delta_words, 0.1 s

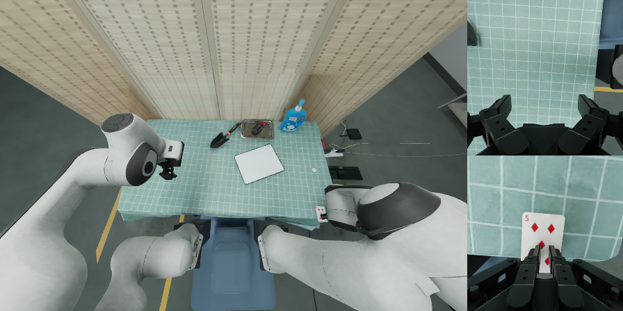R 537 870 -35, 1 100 1, 100 -1 3, 12. L -270 575 185, 1 100 -1, -2 -1 -100, 85. Camera 891, -1 92 38, 100 1 0

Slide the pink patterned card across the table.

R left 2 up 2 near 3 tipnear 1 tipleft 1 close 1
